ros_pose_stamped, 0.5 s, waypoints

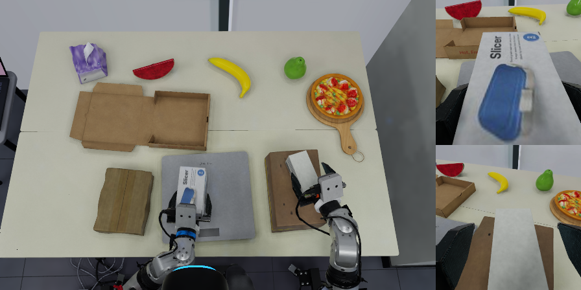R 322 -275 192, 92 26 -28, 27 -96 -1, 81. L 293 28 95, 95 -13 -29, -13 -99 0, 81. Camera 65 -31 1081, 36 -2 -93, -4 -100 0
right_pose: {position: {x: 0.3225, y: -0.2752, z: 0.1924}, orientation: {x: -0.793, y: -0.107, z: -0.593, w: 0.085}}
right_gripper: {position: 0.0808}
left_pose: {position: {x: 0.2934, y: 0.0277, z: 0.0954}, orientation: {x: 0.800, y: -0.054, z: 0.597, w: 0.039}}
left_gripper: {position: 0.0811}

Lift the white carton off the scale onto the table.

right_pose: {position: {x: 0.3226, y: -0.2749, z: 0.1922}, orientation: {x: -0.794, y: -0.108, z: -0.592, w: 0.085}}
right_gripper: {position: 0.0814}
left_pose: {position: {x: 0.2936, y: 0.0286, z: 0.0947}, orientation: {x: 0.799, y: -0.059, z: 0.597, w: 0.042}}
left_gripper: {position: 0.0607}
